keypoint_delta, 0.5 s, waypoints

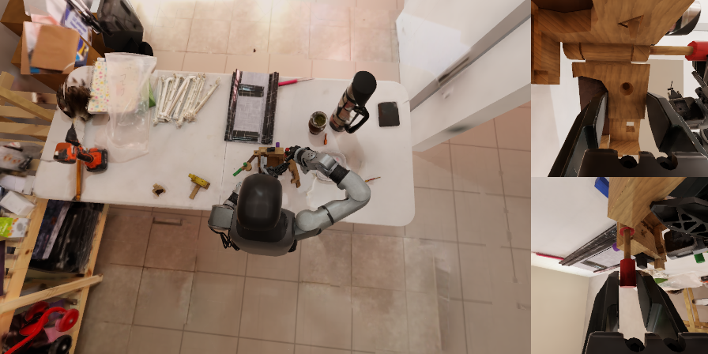R 87 874 304, -43 77 47, -74 0 -67, 16. L 90 950 259, 88 -1 47, -1 -100 0, 40. Camera 1044, -1 98 21, 100 1 0

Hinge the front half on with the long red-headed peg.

R499507499495500498503501505 L500500500500514500500485500
